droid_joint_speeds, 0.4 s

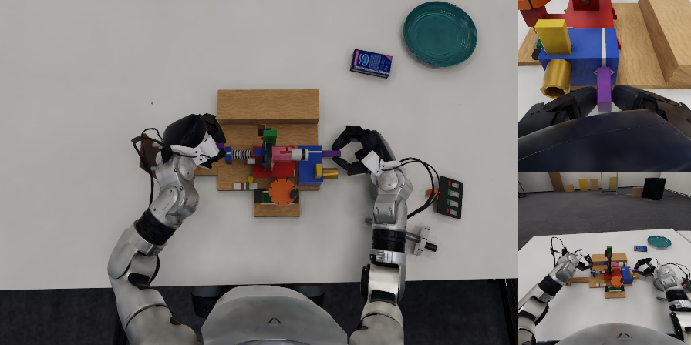R joints -18 -22 0 26 -25 12 31, 372 -139 38, -1 86 -51, 100 1 0, 13, tips -19 70 118, -18 99 118, -53 46 56. L joints -30 34 -33 -4 12 59 -22, 365 108 95, -3 -60 -80, 100 2 -5, 12, tips 6 74 122, 11 101 120, 51 52 62. Camera 147 23 832, 22 1 -98, 3 -100 0

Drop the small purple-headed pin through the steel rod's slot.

[0.00, 0.00, 0.00, 0.00, 0.00, 0.00, 0.00, 1.00, 0.000, 0.000, 0.000, 0.000, 0.000, 0.000, 0.000, 0.000, 0.000, 0.10, -0.02, 0.04, -0.02, 0.01, -0.11, 0.12, 1.00, 0.000, 0.000, 0.000, 0.000, 0.000, 0.000, 0.000, 0.000, 0.000]
